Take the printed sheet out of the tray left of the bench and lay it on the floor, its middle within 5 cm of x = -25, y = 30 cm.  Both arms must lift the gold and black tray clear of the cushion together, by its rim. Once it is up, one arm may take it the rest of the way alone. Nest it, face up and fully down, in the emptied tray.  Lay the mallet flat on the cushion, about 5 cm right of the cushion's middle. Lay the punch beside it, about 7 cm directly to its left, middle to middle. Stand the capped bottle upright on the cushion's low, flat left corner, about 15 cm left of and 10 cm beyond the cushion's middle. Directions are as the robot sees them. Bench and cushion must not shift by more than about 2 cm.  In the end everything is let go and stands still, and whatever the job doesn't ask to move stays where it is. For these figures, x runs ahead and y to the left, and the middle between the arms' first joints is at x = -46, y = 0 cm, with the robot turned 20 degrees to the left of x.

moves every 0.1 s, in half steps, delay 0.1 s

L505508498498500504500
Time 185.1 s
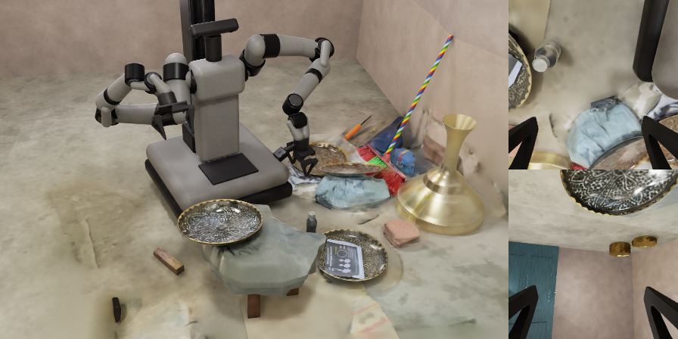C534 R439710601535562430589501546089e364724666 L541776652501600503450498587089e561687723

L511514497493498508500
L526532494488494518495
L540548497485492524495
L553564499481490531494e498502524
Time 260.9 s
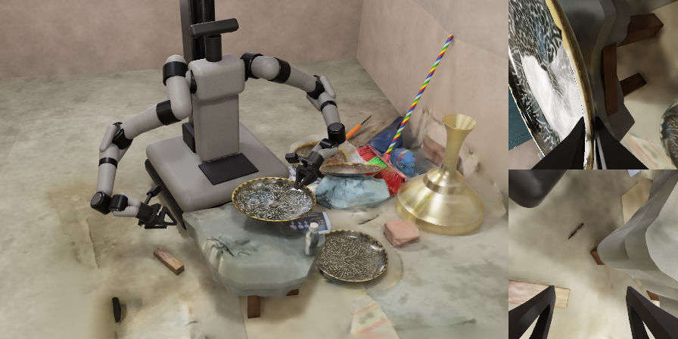C534 R425800597570567524569443457059e374743656 L537770612447558438544581539008e560725723

R495512484511492506500 L613542561506482501493
R496498486 L615548560506480501493
R498498492 L615552560506478501493
R497496496 L612558553504474502493
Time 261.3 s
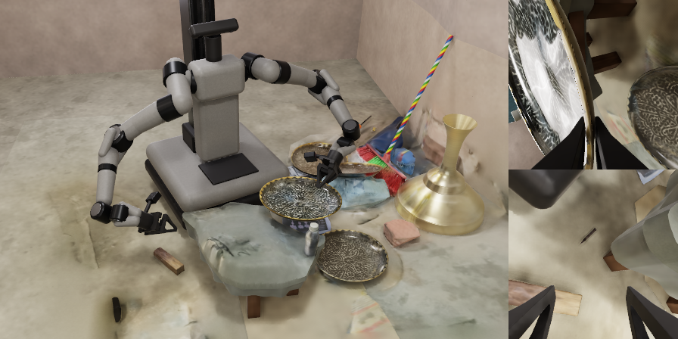C534 R425803595567567533573448456059e376739646 L560776622454557432535582544008e561722728

L609562550503470504493
L599576540501464507493e491522504
Re497490494 L589586530500458509493e485538499
Re497490494 L568600514502454508493
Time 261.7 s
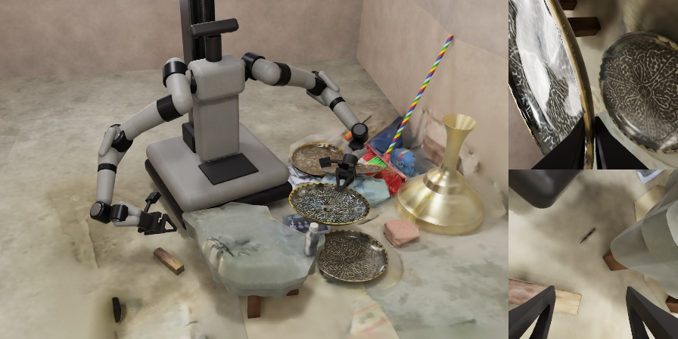C534 R425803595567567533573448456059e376739646 L577786628466554423523584549008e559725730

L554608504504454509493
L530616496511458506493
L510624490517462502493
L491616491522474496493
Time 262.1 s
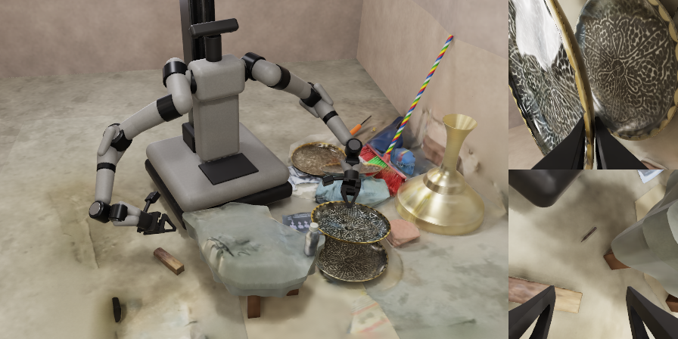C534 R424803595567567533574449456059e376738645 L586808626491555417501583555008e553738727

L489604494524482493493
L493572501520490493493
L501546503515494492493
L509520505510498494493
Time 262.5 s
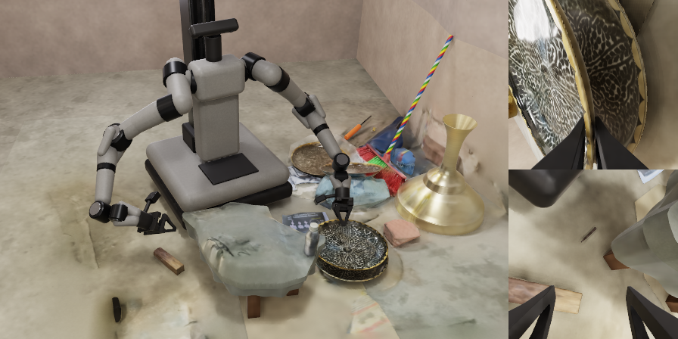C534 R424803595567567533573448456059e375738645 L582823624499563423497577563008e548745724

L511512508507500495493
L512508511507502495493
L510506510507502495493
L510506510506500497493
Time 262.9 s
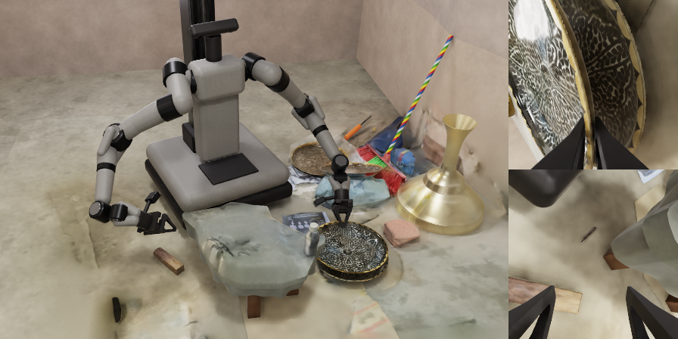C534 R424803595567567533573448456059e375738645 L582824623500564423498577564008e548745723

L510508510506500497493
L510506510
L509504509
L506502506
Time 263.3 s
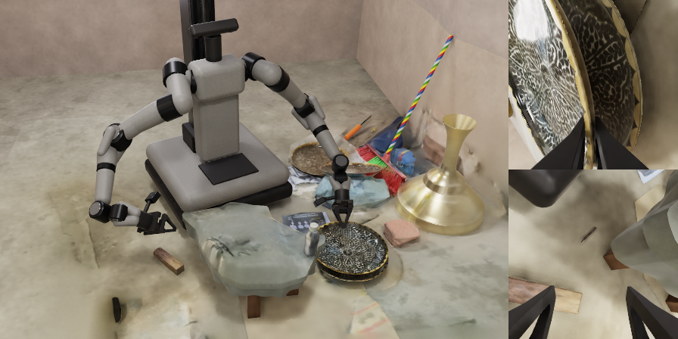C534 R424803595567567533573448456059e375738645 L583824624500566425498575566008e548745723

L504500502
hold
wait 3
L501506498
L503512495
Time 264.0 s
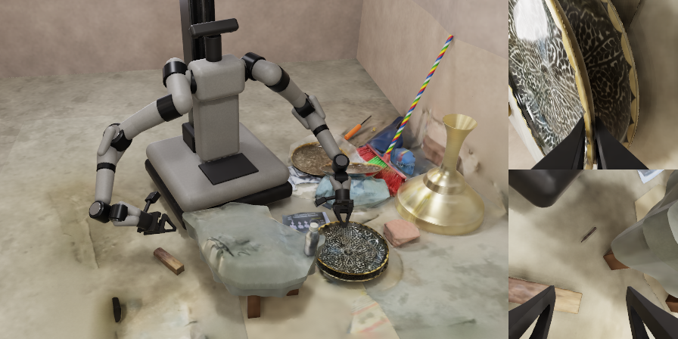C534 R424803595567567533573448456059e375738645 L584825625501567425499575567008e548745722

L505524491496500498493
L500530484493500501493
L493526480494500503493
L493518483
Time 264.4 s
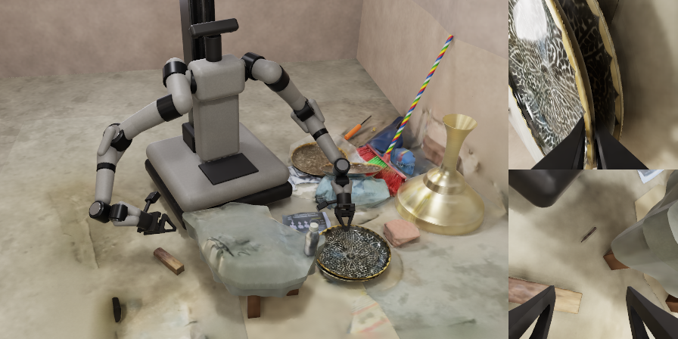C534 R424803595567567533573448456059e375738645 L586831625503567426500574567008e547747718

L495508484
L495504488
L493496487495500502514
L495490484497500501511
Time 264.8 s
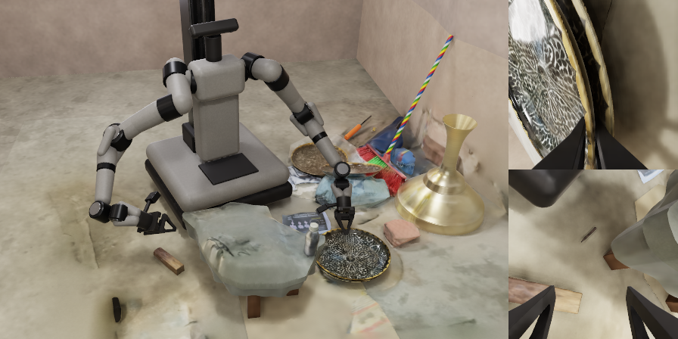C534 R424803595567567533573448456059e375738645 L586833624502567425500575567008e546748714

L492492485501500503512
L491500491507500504500
L494502494514500503500
L493502496520502501500
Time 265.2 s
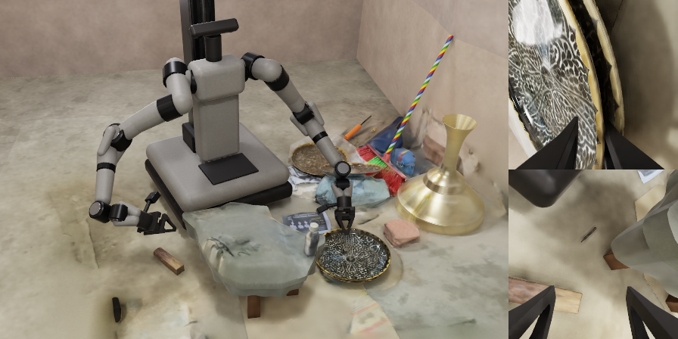C534 R424803595567567533573448456059e375738645 L586832623502569427499573569020e546747714

L495500497521502502500
L494502499523502503500
L494502499523502503506
L494502499522502501506
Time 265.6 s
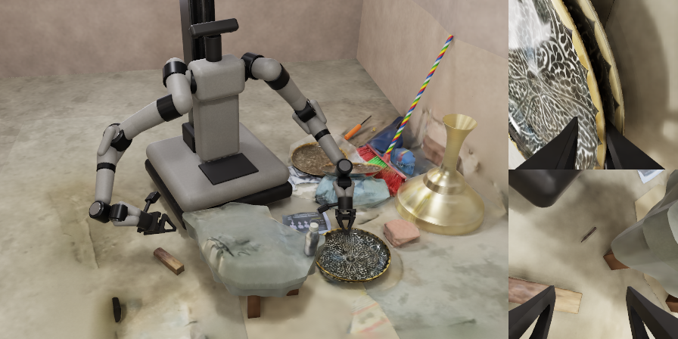C534 R424803595567567533573448456059e375738645 L586832622500580440500560580022e549745714

L494498506517500502500
L493496512512500502500
L494492520506500501500
L494494528
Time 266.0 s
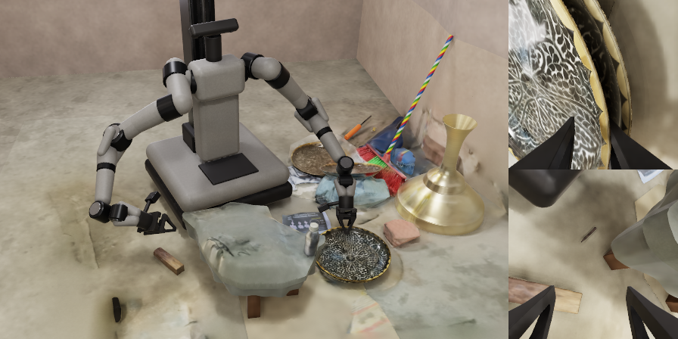C534 R424803595567567533573448456059e375738645 L586829622500584446501554584026e550743714

L493496539
L492500548507500504500
L495496552510500503494
L497492553508498502494e519464540
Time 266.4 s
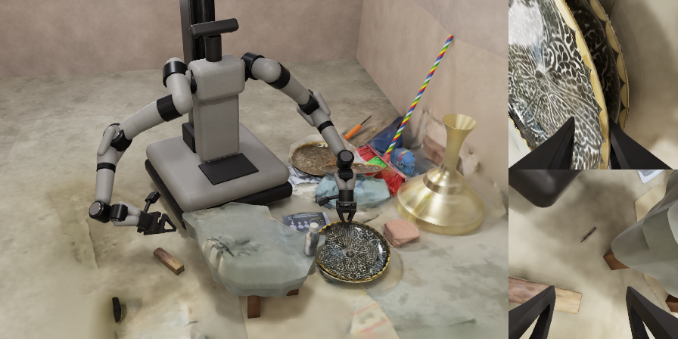C534 R424803595567567533573448456059e375738645 L585824626499583445501555583025e553739720

L497502555515498501483e517464532
L500518564522500501487
L495538561530500503487
L496552559536498501493
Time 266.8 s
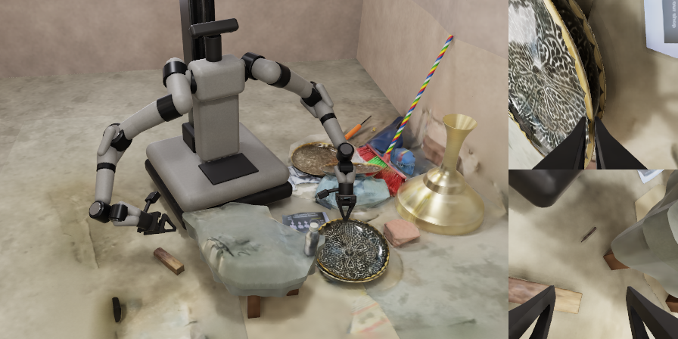C534 R424803595567567533573448456059e375738645 L586822632500587451501549587007e556734725

L497562539536498501494
L496574528533498502494
L494566511524498502493
L494552503519498503492
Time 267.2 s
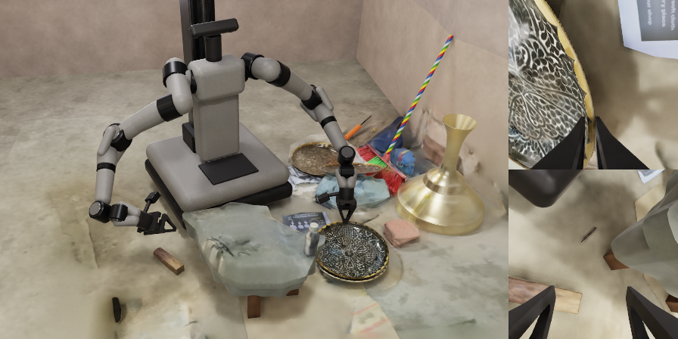C534 R424803595567567533573448456059e375738645 L586827633500594465501535594009e555735720

L490542506516498504492
L491534504512498502492
L488532501510498503492
L488528498508498502491
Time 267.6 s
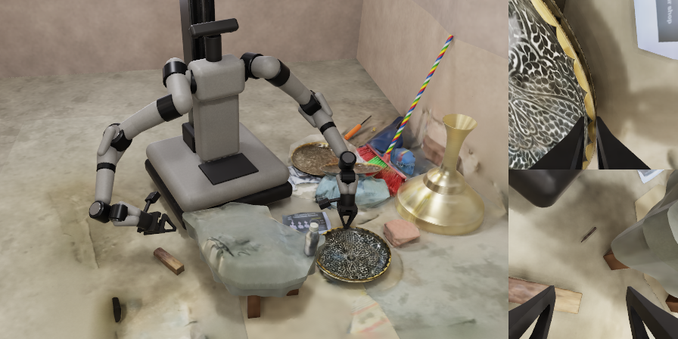C534 R424803595567567533573448456059e375738645 L587830630500595469501531595010e553738713

L487526495508498502491
L490522493508498502491
L492516493
L492516493
